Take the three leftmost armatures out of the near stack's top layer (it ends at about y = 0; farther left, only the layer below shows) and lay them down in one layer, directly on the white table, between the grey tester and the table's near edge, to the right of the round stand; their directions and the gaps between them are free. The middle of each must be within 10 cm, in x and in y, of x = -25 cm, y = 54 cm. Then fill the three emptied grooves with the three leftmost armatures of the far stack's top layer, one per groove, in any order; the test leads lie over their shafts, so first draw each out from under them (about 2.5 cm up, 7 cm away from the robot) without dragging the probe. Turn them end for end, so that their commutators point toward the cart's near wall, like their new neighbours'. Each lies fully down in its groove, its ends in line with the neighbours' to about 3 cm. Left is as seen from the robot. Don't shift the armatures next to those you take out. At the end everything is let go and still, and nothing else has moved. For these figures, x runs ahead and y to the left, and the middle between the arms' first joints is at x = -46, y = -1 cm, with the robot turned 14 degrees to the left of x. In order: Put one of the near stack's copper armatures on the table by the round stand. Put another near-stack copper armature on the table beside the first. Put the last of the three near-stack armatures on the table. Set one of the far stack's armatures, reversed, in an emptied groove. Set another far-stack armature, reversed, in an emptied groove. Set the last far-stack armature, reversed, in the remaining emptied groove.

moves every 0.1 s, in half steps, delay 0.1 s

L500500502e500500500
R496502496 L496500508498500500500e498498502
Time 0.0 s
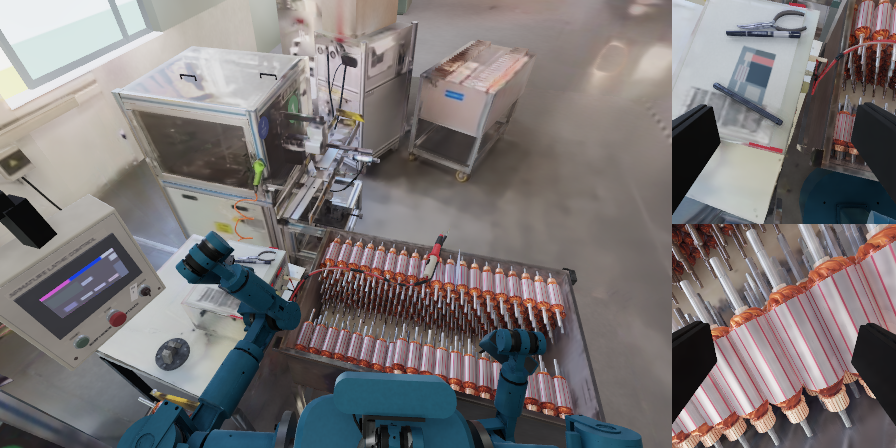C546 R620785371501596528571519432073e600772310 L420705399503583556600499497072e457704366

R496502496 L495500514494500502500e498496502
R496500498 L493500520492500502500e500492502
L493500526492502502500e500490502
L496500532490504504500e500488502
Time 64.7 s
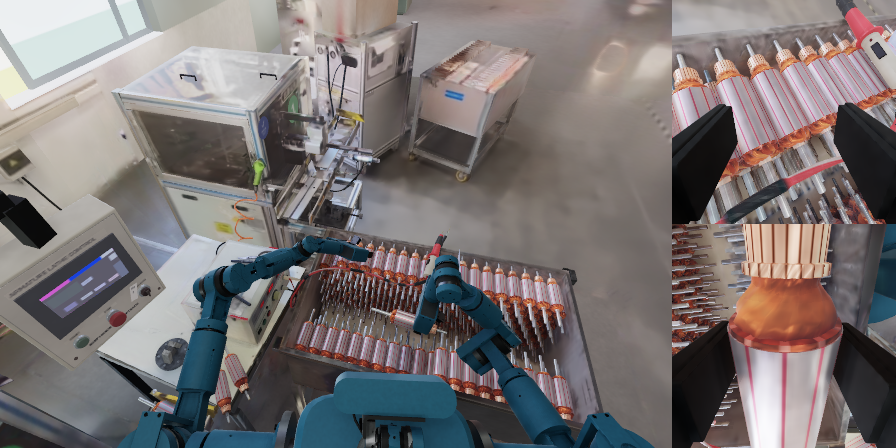C546 R555745380494600503463500407047e605724359 L516759468559565547576472442053e427680377

L394554585500446496500e506536500
L417538558502460496500e504528500
L452520534502478498500e502516500
L482510511500492500500e504506500
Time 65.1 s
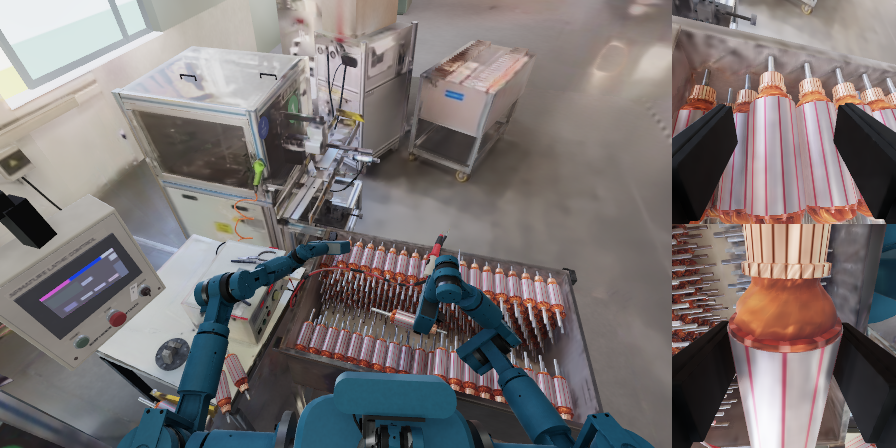C546 R555745380494600503463500407047e605724359 L495770485540563566591469474053e428687378

L496502502
hold
hold
hold
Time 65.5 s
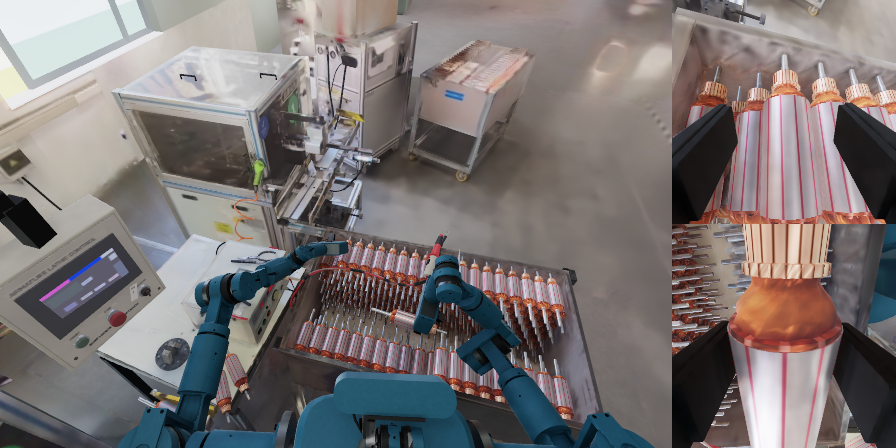C546 R555745380494600503463500407047e605724359 L494770485539563567592470474053e428688378

R500504500500502500490e502502500
R500512500498508498490e502502498
R500520500498516494490e500504498
R498530498498524490490e498506496
R498542498497530488490e498508496
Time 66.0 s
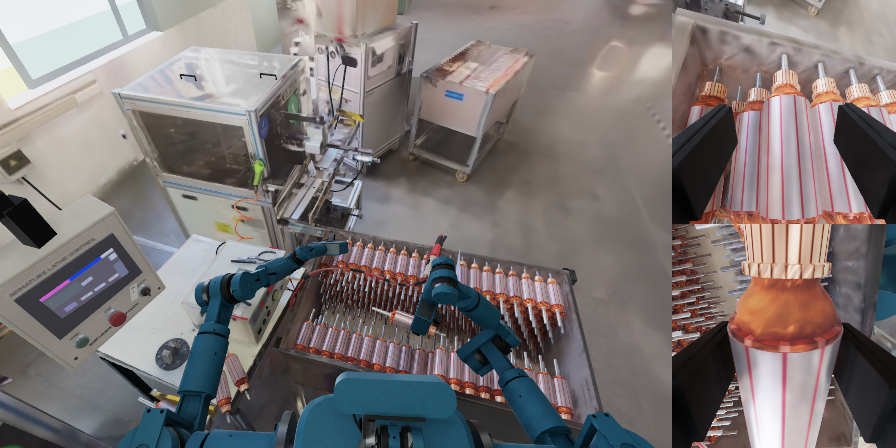C546 R555748380497600502455501411047e605725359 L494770485539563567592470474053e428688378

R500550498497534486490e500510494
R502558498499540484490e500512494
R506564496501544482490e500514492
R508568494503546482490e500514492
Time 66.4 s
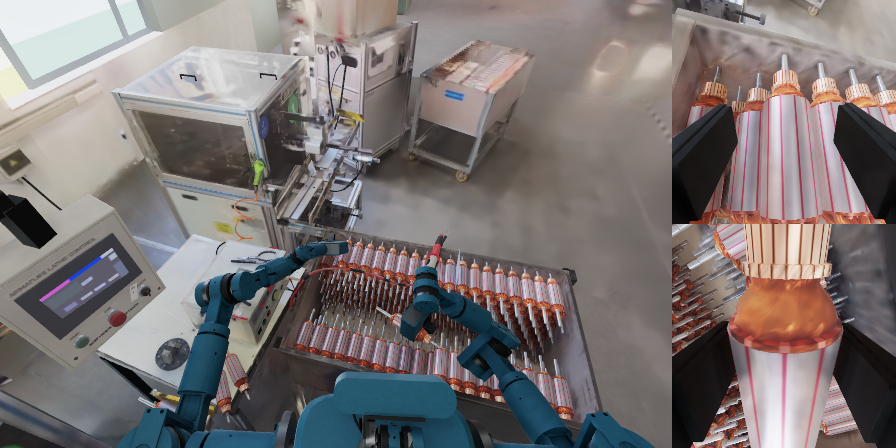C546 R555759380508600500432506427047e605727358 L494770485539563567592470474053e428687378

R510572494505548480490e498514490
R516576493507550480490e498516490
R518576493509548480490e498516490
R522576493511548477490e496516490
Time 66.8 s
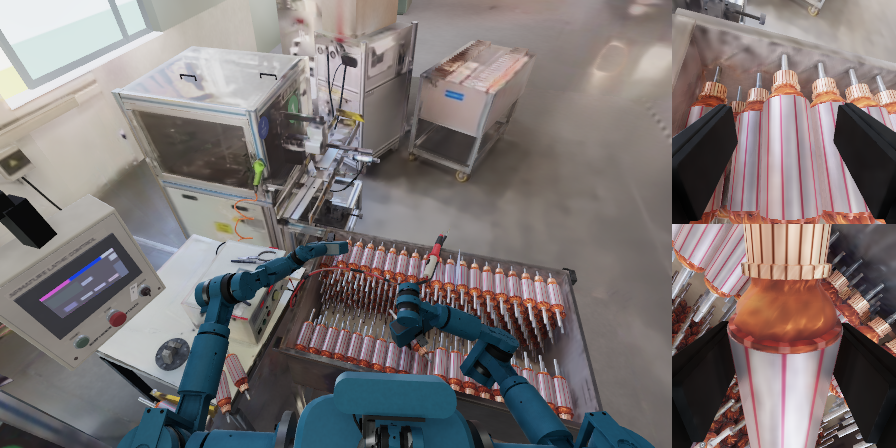C546 R557774379522598499412520458047e604730356 L494770485539563567592470474053e428687378

R524574491515546477490e496516490
R526570491515542479490e498516490
R528564491515538481490e498516490
R528558493517534483490e498514490
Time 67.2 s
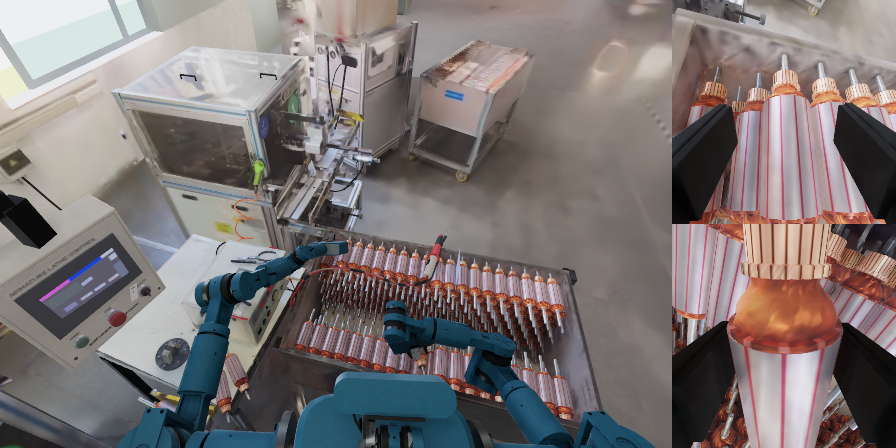C546 R562790377537593499407537492047e603733354 L494770485539563567592470474053e428687378

R524552493517530485490e498514492
R524544493515526487490e498512492
R520534493512520489490e500510494
R516524495508514494490e498506496
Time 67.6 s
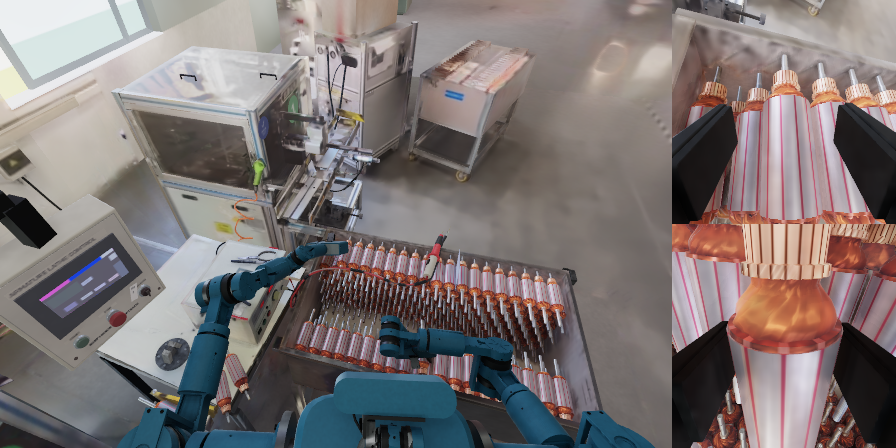C546 R567800376546589501412545517047e603735352 L494770485539563567592470474053e428687378

R508514500506508496490e500504498
R504506500e498502498
hold
hold
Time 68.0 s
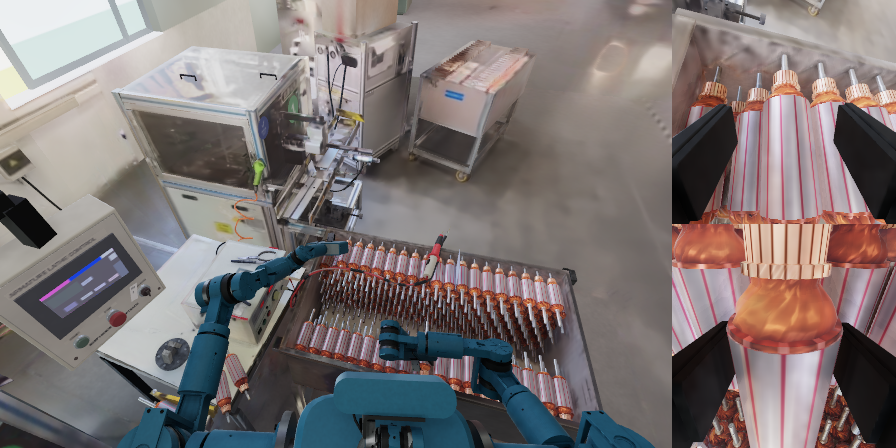C546 R569803375549587502415547523047e603736352 L494770485539563567592470474053e428687378

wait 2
R502502500
R502502498
R502502496
R502504496
R502504498e499518488
R504504498e499520486
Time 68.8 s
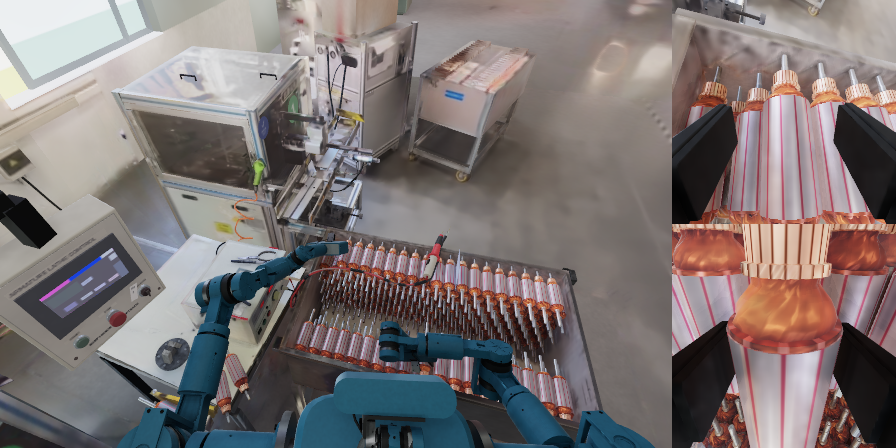C546 R569803375549587502415547523047e603737351 L494770485539563567592470474053e428687378

R502506496
R502504498
R502504498
R502502498
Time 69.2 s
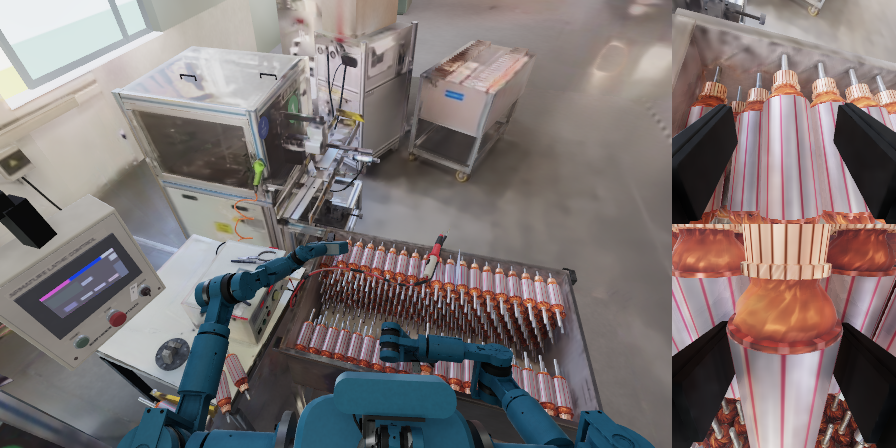C546 R569804374549587502415547523047e603739350 L494770485539563567592470474053e428687378

R502502498
R502504496e502514490
R502504496e501516488
R502506496502500500490
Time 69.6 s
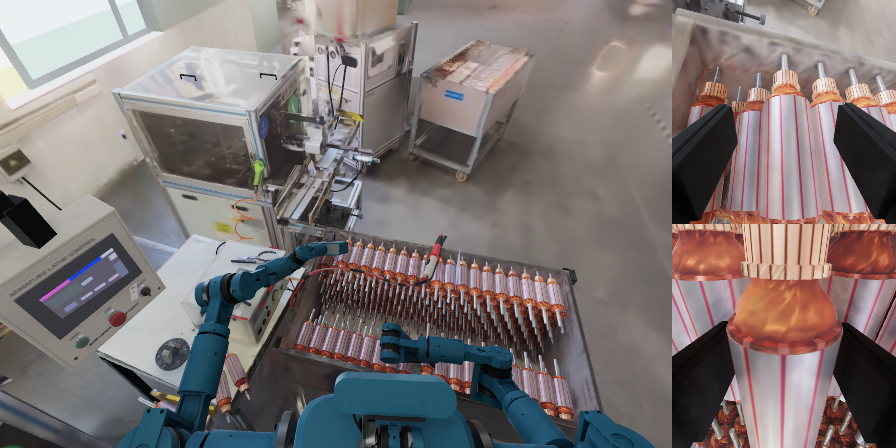C546 R570805374549587502415547523047e603740349 L494770485539563567592470474053e428687378

R502504498
R502504498
R502504498
R504504496
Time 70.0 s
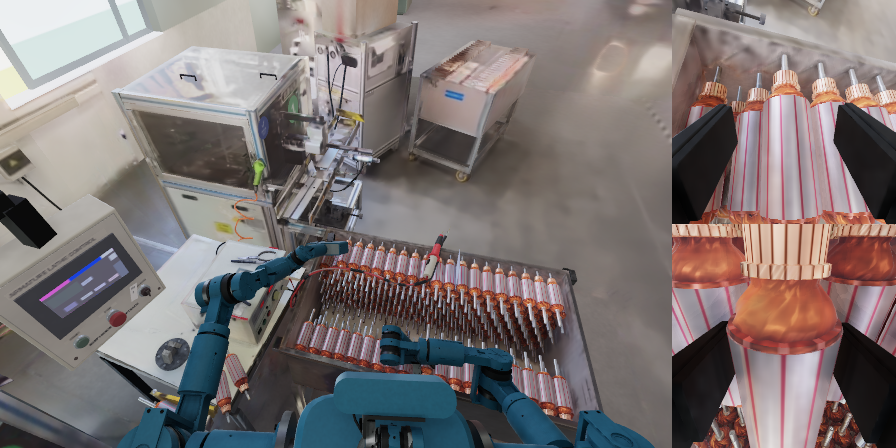C546 R570805374549587503415547523047e603742348 L494770485539563567592470474053e428687378

R504504498
hold
R502502498
R502504498
R502504498
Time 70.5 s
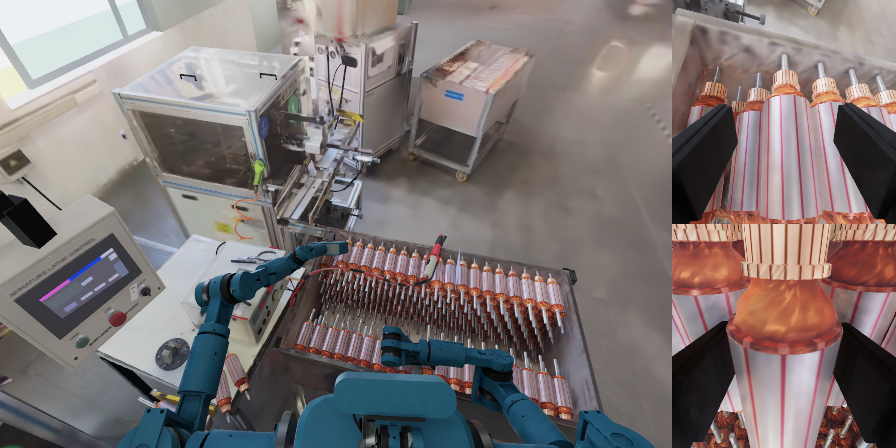C546 R570806373549587503415547523047e604742347 L494770485539563567592470474053e428687378

R504504498
R504506498
R500500500
R500500500
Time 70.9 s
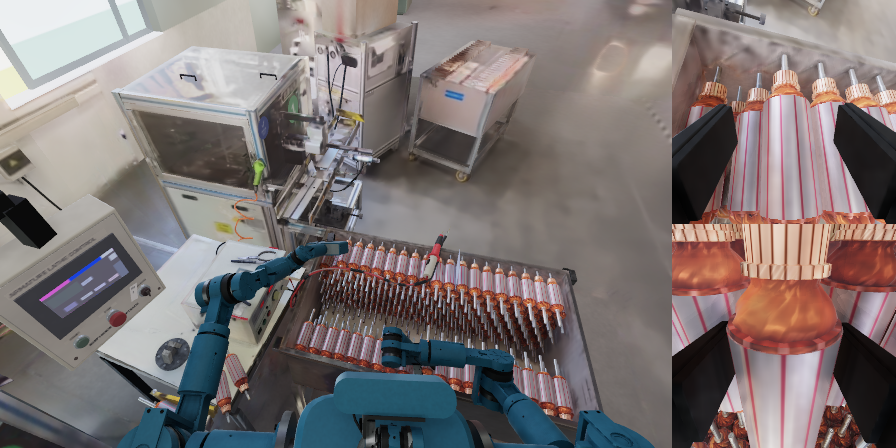C546 R570806373549587503415547523047e604742347 L494770485539563567592470474053e428687378

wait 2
R500502500500500500514
R500502500500500500506
hold
R502502498500500500495
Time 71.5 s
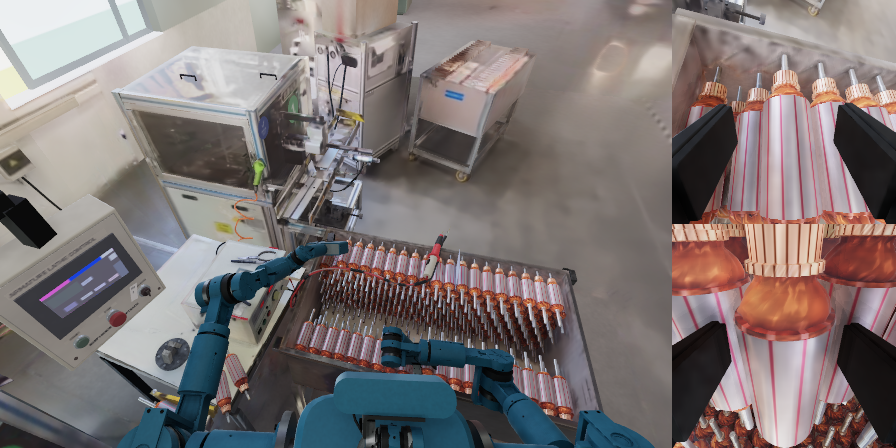C546 R570806373549587504415547524055e604742347 L494770485539563567592470474053e428687378

hold
hold
hold
R490482502
R480462505
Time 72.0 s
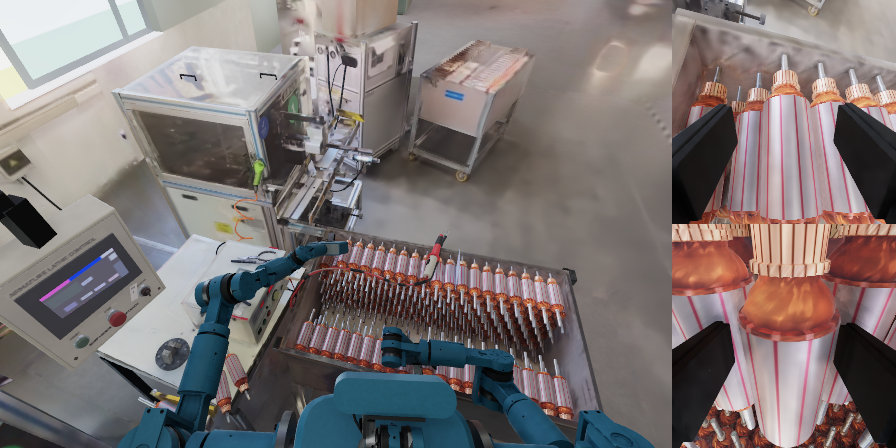C546 R571805373549587503415547524053e604741348 L494770485539563567592470474053e428687378

R476442507496488504509
R474432507494476508509
R480436509494472508500
R486442507492470508500
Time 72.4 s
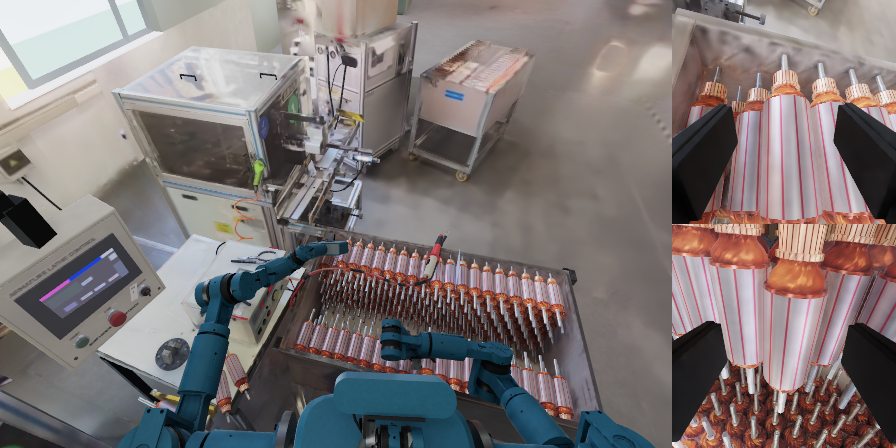C546 R566794375546589506412545513062e603737351 L494770485539563567592470474053e428687378

R488444507492468510500e510490508
R488446507492470510500e508494506
R486448505492470510500
R486446507494470510500
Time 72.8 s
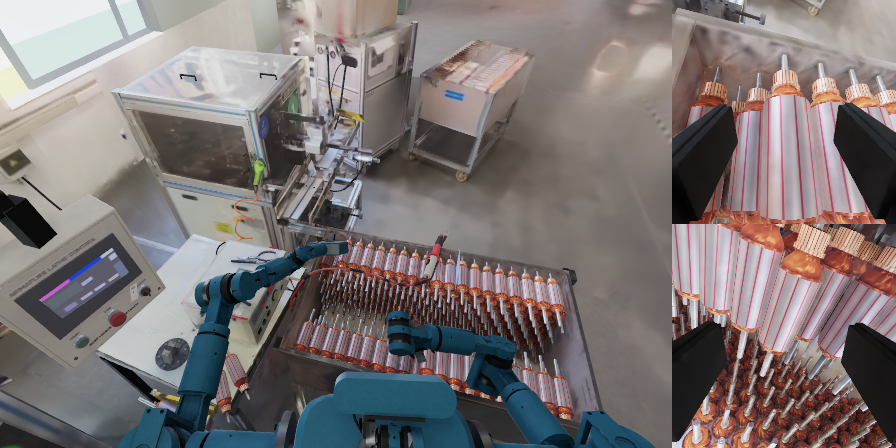C546 R563782376537592510408538489062e604734354 L494770485539563567592470474053e428687378

R488444507494470510500
R488444507492468510500e500490506
R488446507492470508500e496494504
R486452503492472510500
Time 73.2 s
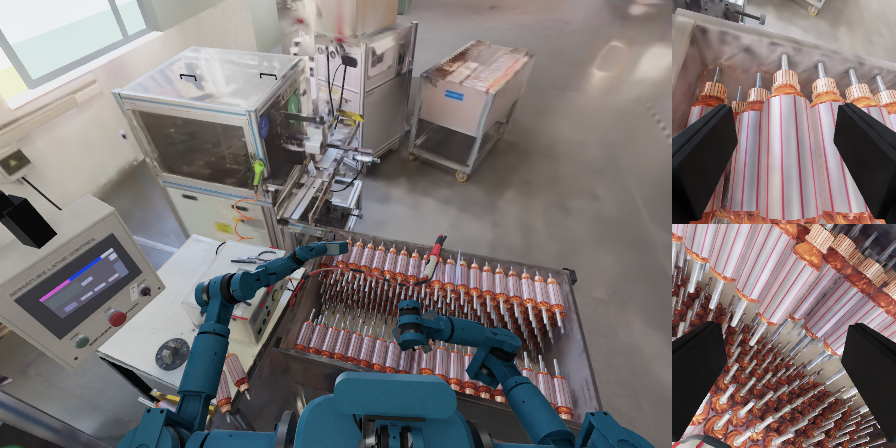C546 R561769377528595513411531467062e606729357 L494770485539563567592470474053e428687378

R492472502496484506500
R498492502
hold
hold
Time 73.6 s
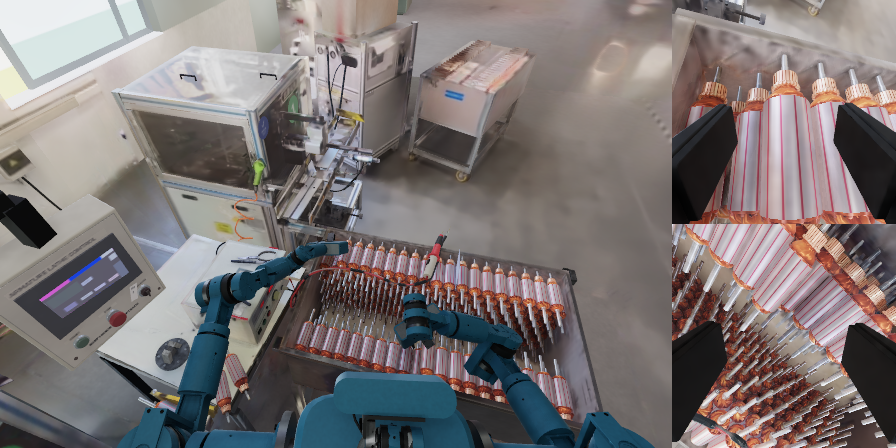C546 R559764378523596514414527457062e606727358 L494770485539563567592470474053e428687378

R500498500500498500500e500502500
R498492500496490502500e500500500
R494482502492480506500e502498502
R492472506490472508500e500496504
R490464508488466511500e498494504
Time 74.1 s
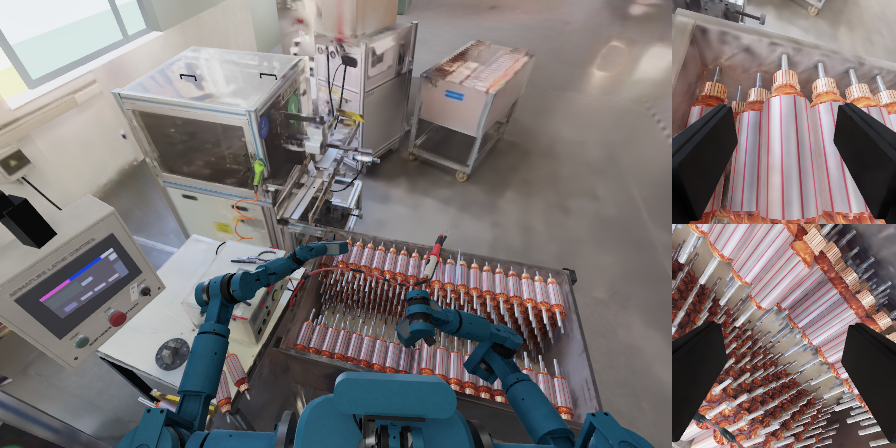C546 R559761378518598512420522444062e606726358 L494770485539563567592470474053e428687378

R488460509487462513500e498492504
R490458506489458515500e498492504
R490458506491458516500e500494504
R490460504491458516500e498494504
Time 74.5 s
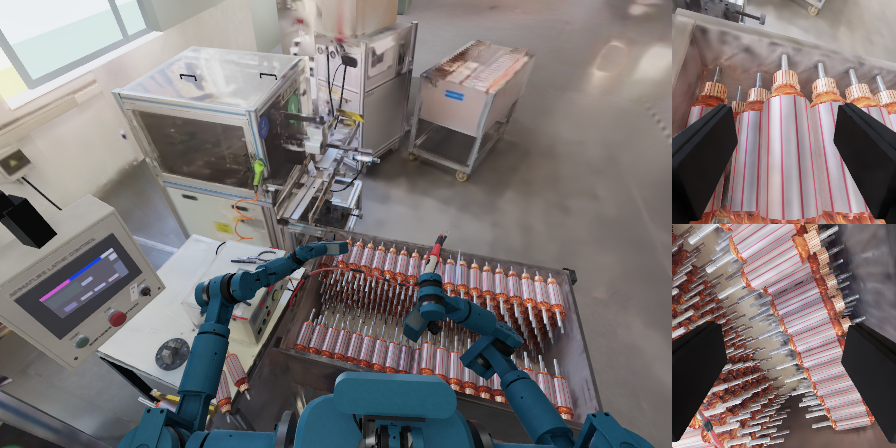C546 R557752380505600507440509421062e606725359 L494770485539563567592470474053e428687378

R494462504493462514500e496494504
R494468504497468512500e498496502
R494478502498476510500e498496502
R498486502498486506500e500498502
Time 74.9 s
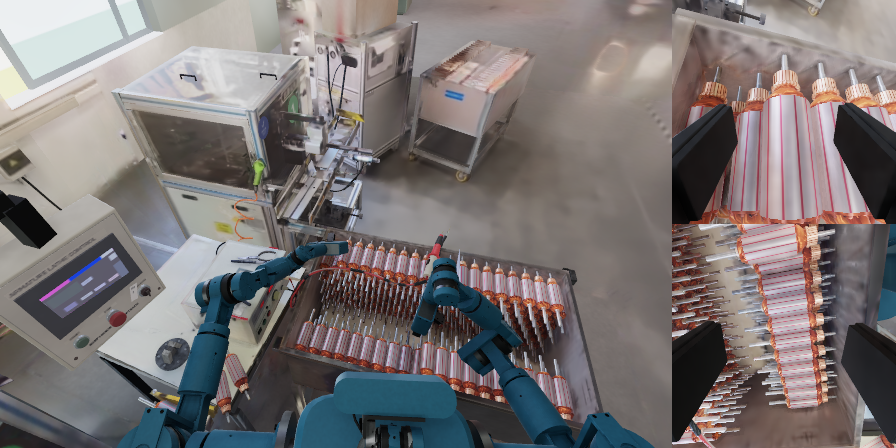C546 R556746381495600504459502409062e606724359 L494770485539563567592470474053e428687378

R500494500498494502500e500500500
hold
hold
hold
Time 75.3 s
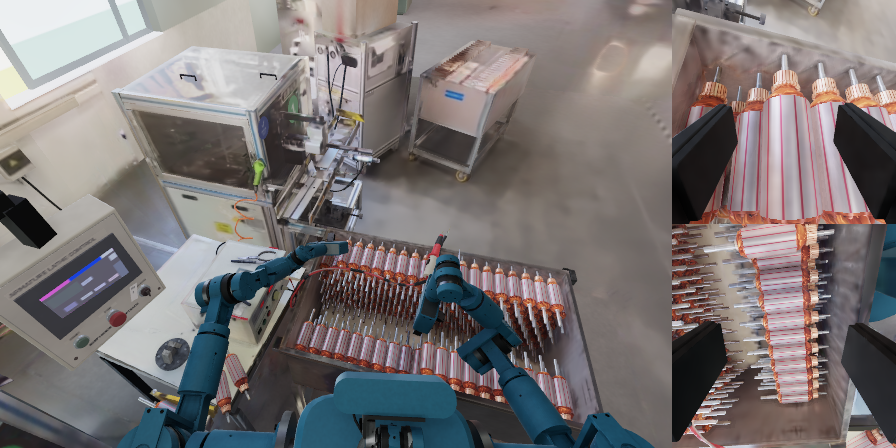C546 R556745381494600503463500407062e606724360 L494770485539563567592470474053e429688377

hold
L504512500
L508524500
L510524498
L508522498498500498500
L510524498
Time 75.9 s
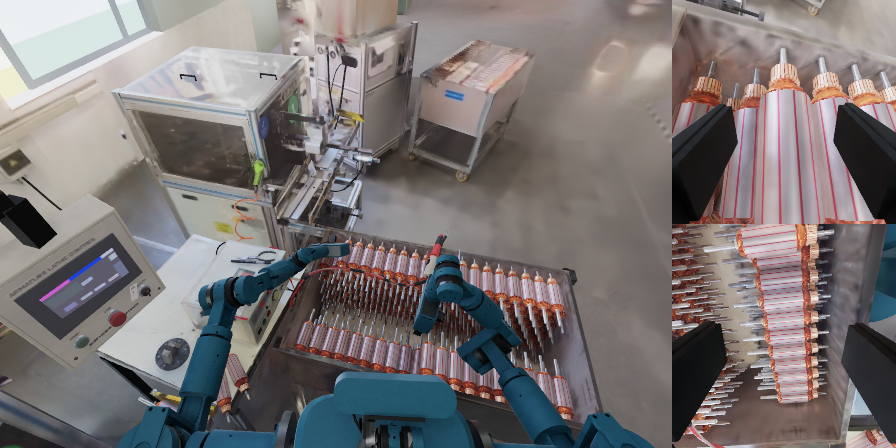C546 R556745381494600503463500407062e606724360 L496773486540563567592469474053e430691377

L506520498
L506518498
L506518498
L508520496
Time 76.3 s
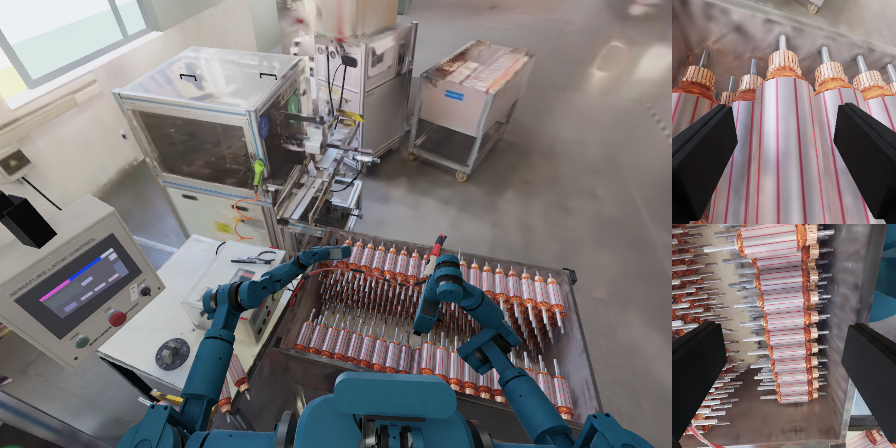C546 R556745381494600503463500407062e606724360 L497778485540563566592469475053e432696376

L506516498
L504512498
L502508498
L502506500
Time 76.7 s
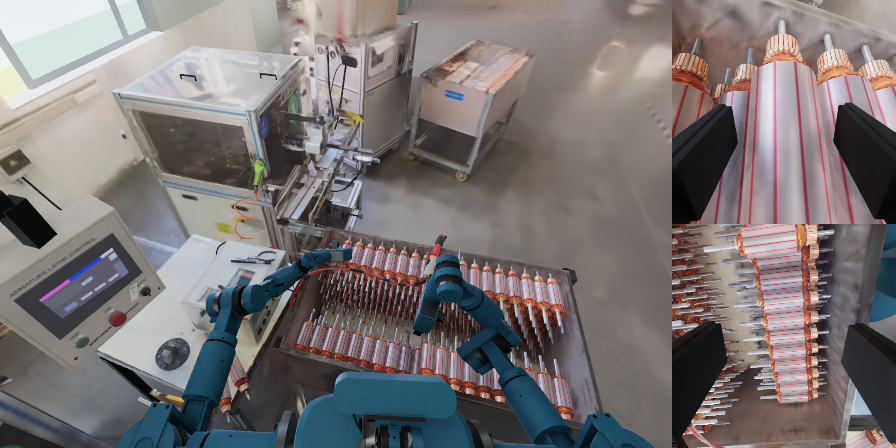C546 R556745381494600503463500407062e606724360 L498781485540563566592469475053e433699375

L502506500
L502504500500500500460
L500502500500498500460
L500500500500498500460
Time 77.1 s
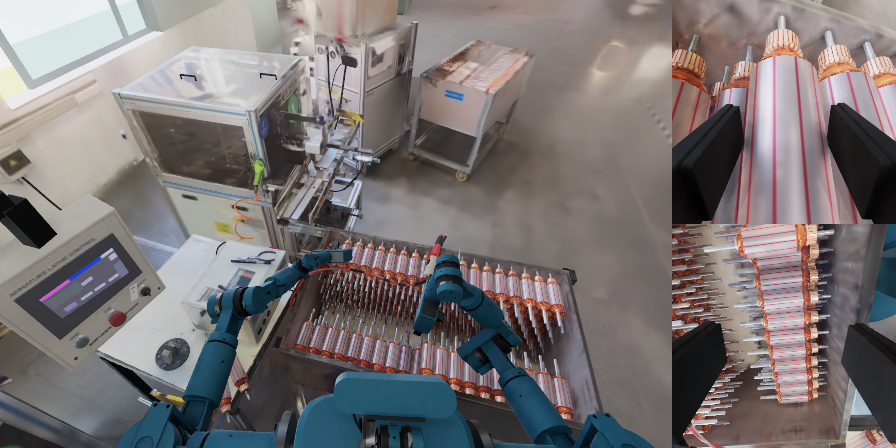C546 R556745381494600503463500407062e606724360 L498781485540563566592469475045e434700375

L500500498500500500460
L500500500500500500460
L498478500509498512490
L496458498519498521490
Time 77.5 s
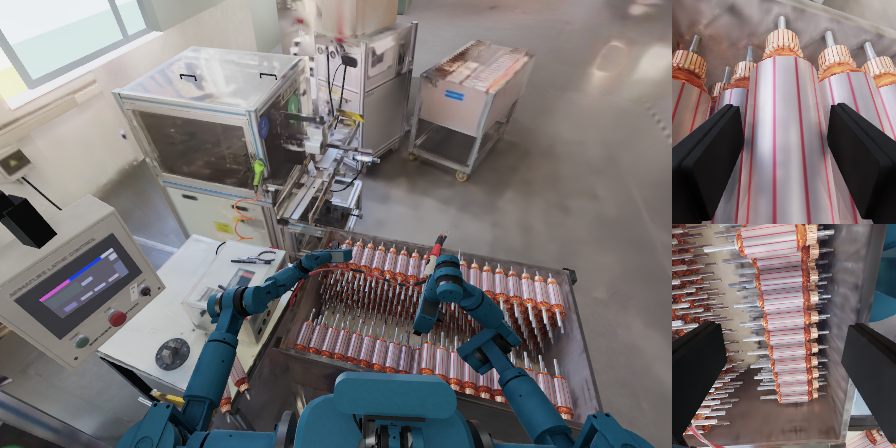C546 R556745381494600503463500407062e606724360 L498781484538563567592471475045e434699375

L488458507527498521490
L483466521531496515490
L481480521524496509490
L483488519520498505490
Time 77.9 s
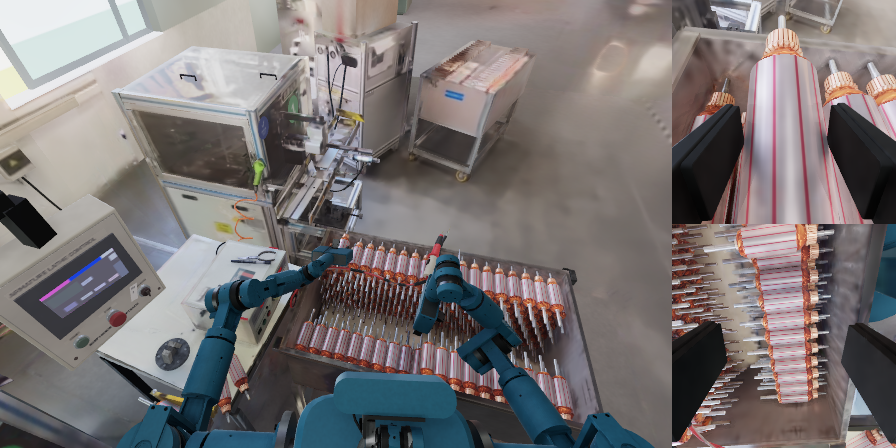C546 R556745381494600503463500407062e606724360 L496775486529554579596488473046e433694376

L483490521518498503490
L487494517512498501490
L487478523508500504490
L481460531506500506490
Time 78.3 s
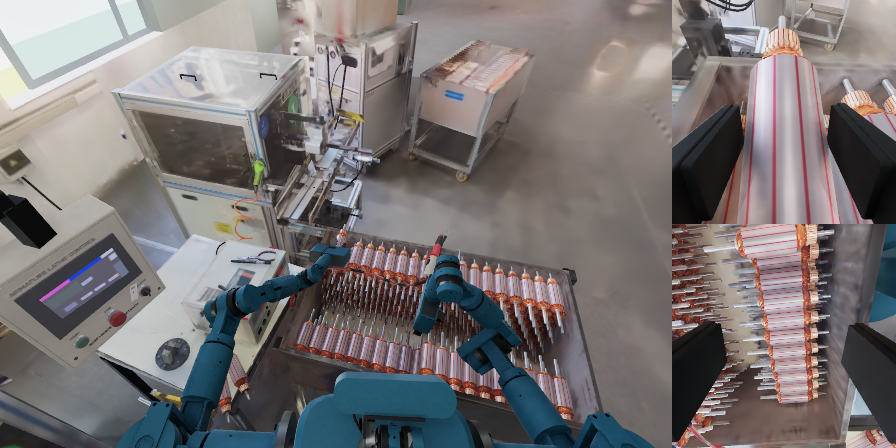C546 R556745381494600503463500407062e606724360 L493773491527546585596494473046e430700376

L478452537506500506490
L480452537506500506490
L486448533506498506490
L493444530504500504490
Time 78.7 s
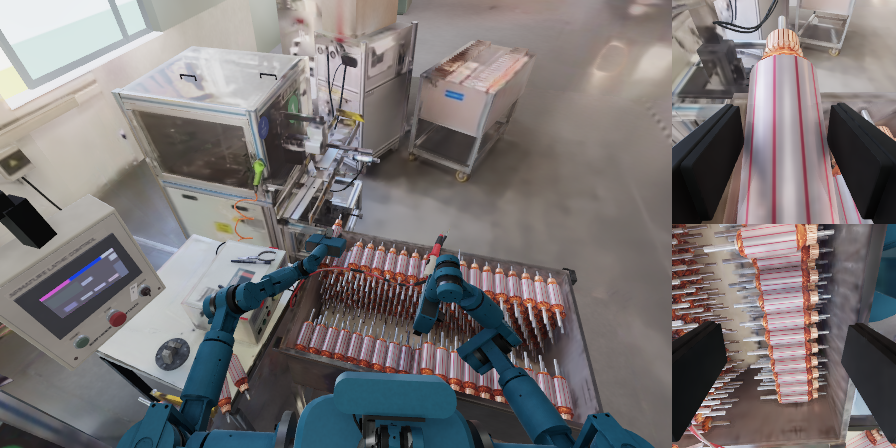C546 R556745381494600503463500407062e606724360 L487763498524543587596499474046e431696376

L507442522
L513440517
L518432499498508504490
L519428483496516506490
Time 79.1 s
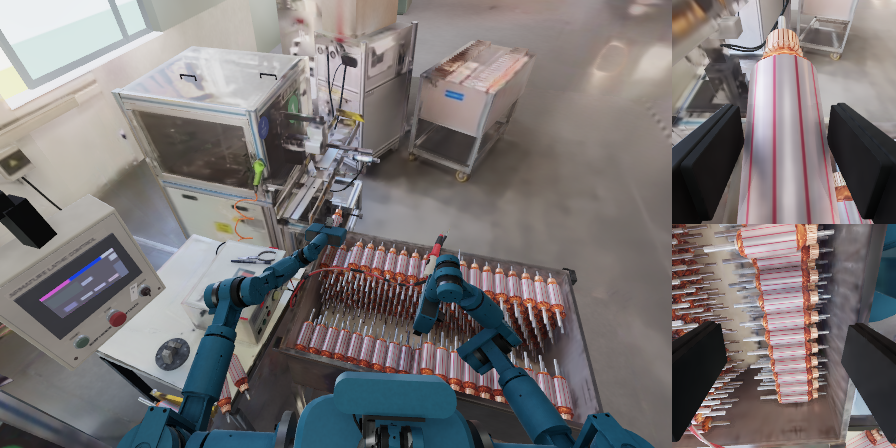C546 R556745381494600503463500407062e606724360 L491752500527545585596500470046e432686377

L518422465492524504490
L514422453488530507490
L514420449486532507490
L514420449486532507490
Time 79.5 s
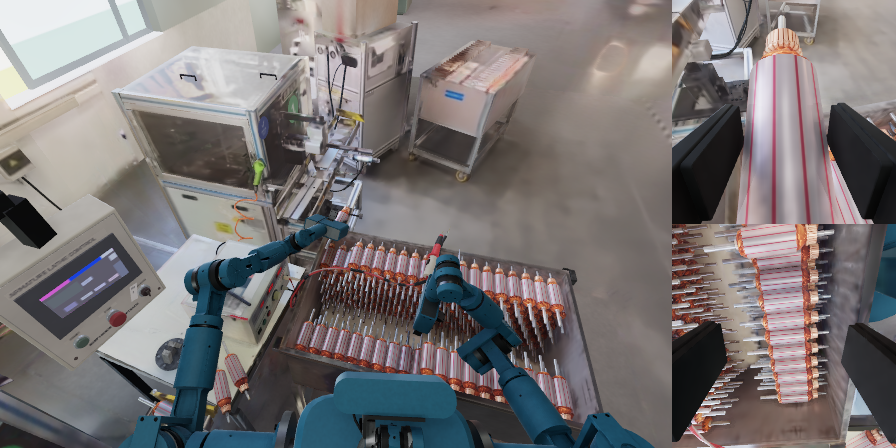C546 R556745381494600503463500407062e606724360 L495738490541554573587501451046e424669377

L512428455488528507490
L510434459490524506490
L505460480496512502490
L500484498
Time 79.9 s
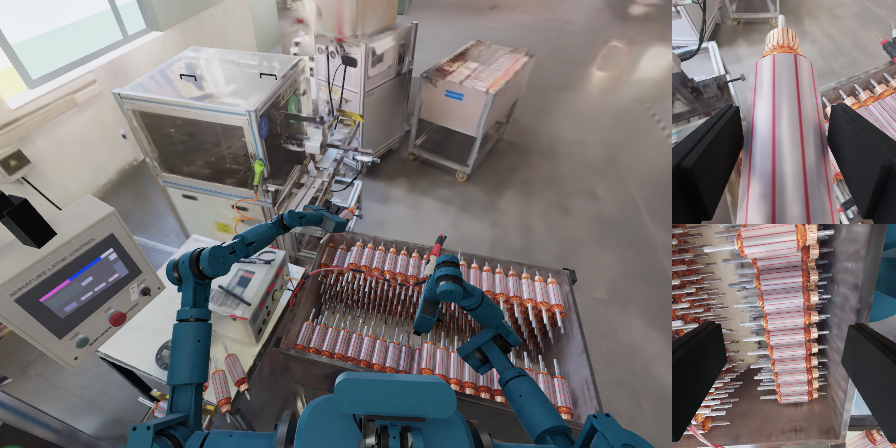C546 R556745381494600503463500407062e606724360 L496726482550561562578500437046e419658375

hold
L502496502
L502496502
L500496502
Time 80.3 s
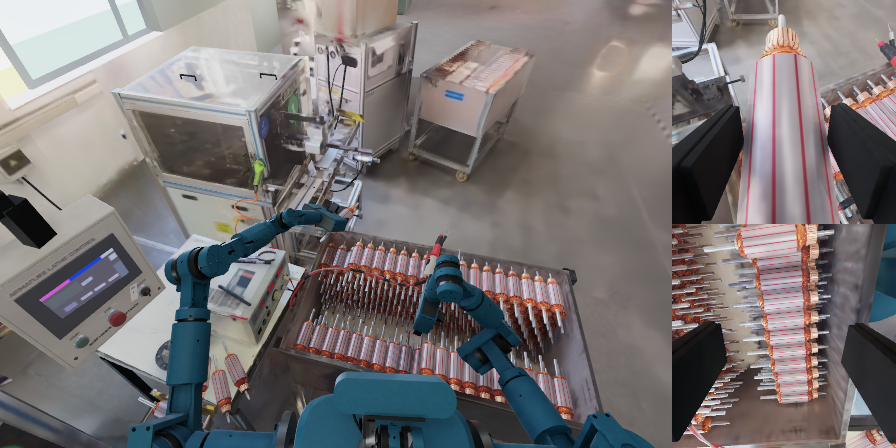C546 R556745381494600503463500407062e606724360 L496727482550561562578500438046e419658375

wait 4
L519514481498508502490e502504502
L569548429494530508490e508518504
L624586360489556515490e518534507
L661606294487578515490e526548507
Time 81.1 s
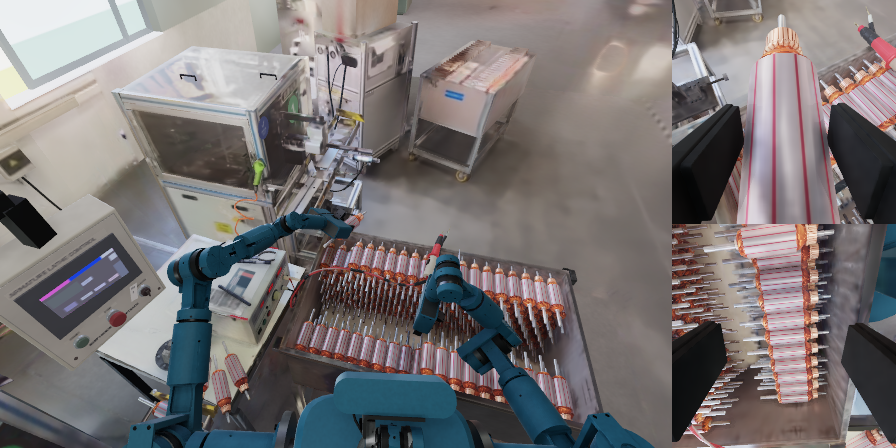C546 R556745381494600503463500407062e606724360 L506733472556565552567501426046e420660375

L668600244490592510490e528556507
L655578216492598504490e530560505
L625548218496598496490e530562503
L588522248498586490490e526556501
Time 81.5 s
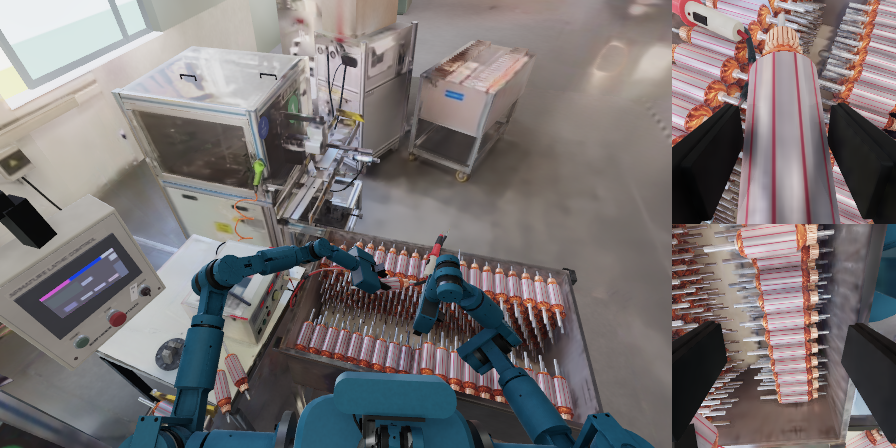C546 R556745381494600503463500407062e606724360 L542752410571571495494499400046e426672377

L557504303497566488490e520544499
L531496382500540490490e512528499
L510498455500514496490e504512500
L502500492
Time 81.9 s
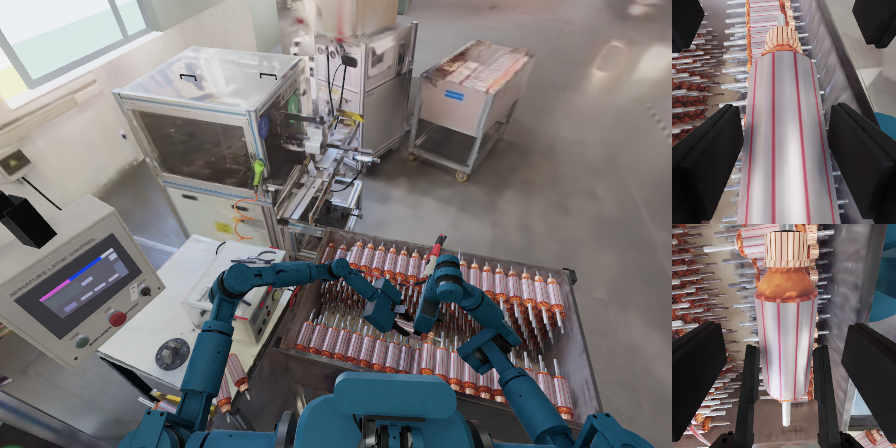C546 R556745381494600503463500407062e606724360 L549753382569566472462500407046e429679377

hold
hold
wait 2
L502488500
L502474502
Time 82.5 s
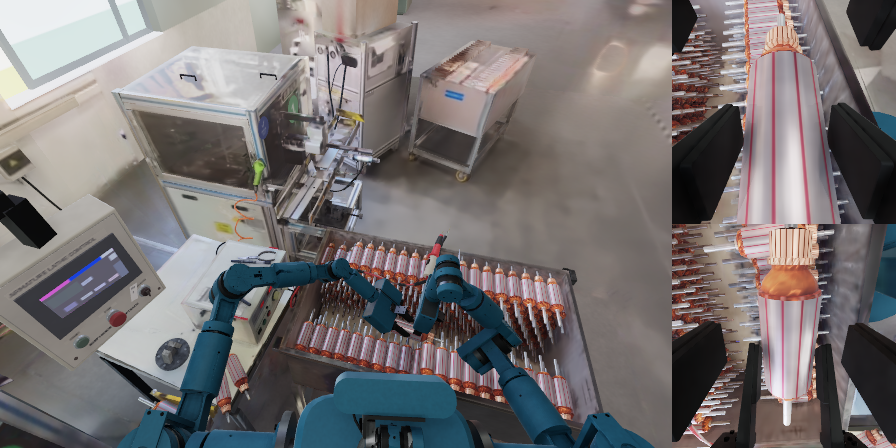C546 R556745381494600503463500407062e606724360 L549752383569566472462500407046e429679377

L502462504
L500456504
L500458502
L500464502
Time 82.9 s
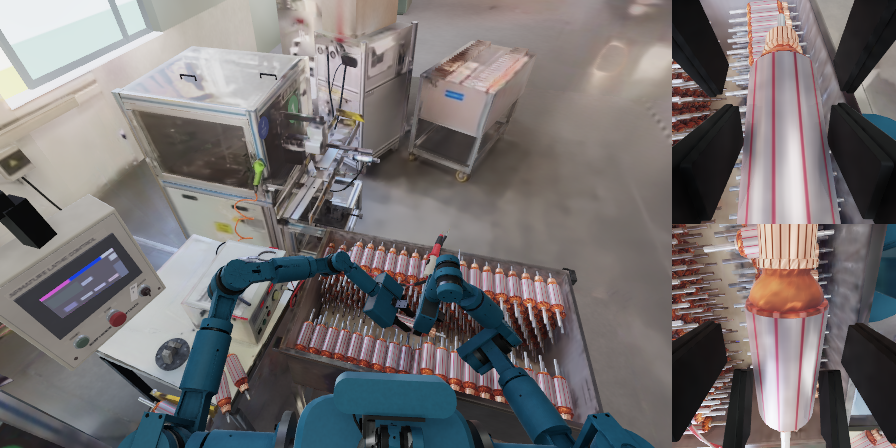C546 R556745381494600503463500407062e606724360 L549744383569566472462500407046e429674376

L500474502
L500484500
L500494500
hold
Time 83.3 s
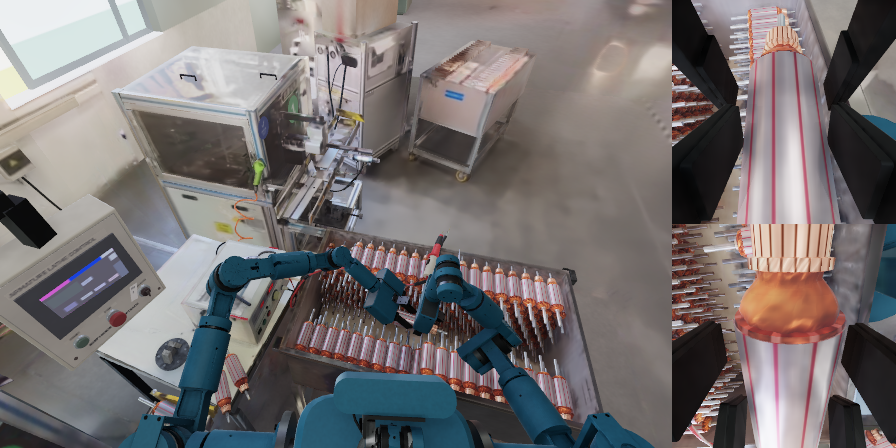C546 R556745381494600503463500407062e606724360 L549740383569566472462500407046e429671376

hold
hold
R500500500500500500460
R500500500500500500460
R500500502500500500460
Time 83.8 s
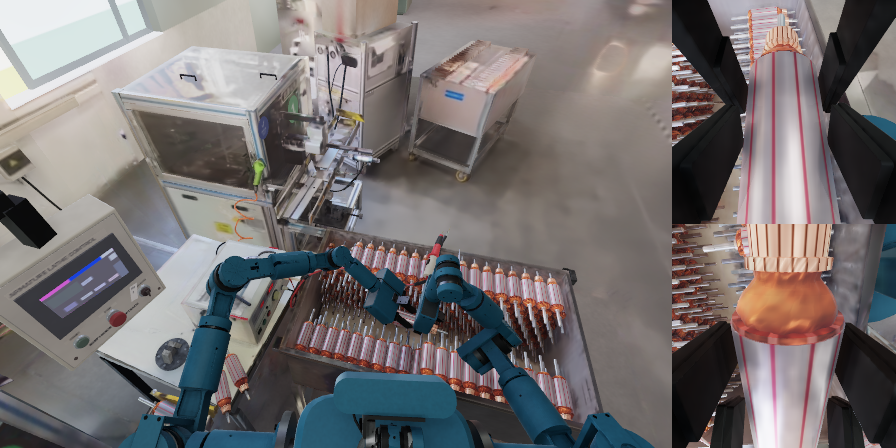C546 R556745381493600503463500407049e606724360 L549740383569566472462500407046e429671376

R500500500500500500460
R500500500500500500460
R500500500500500500460
hold
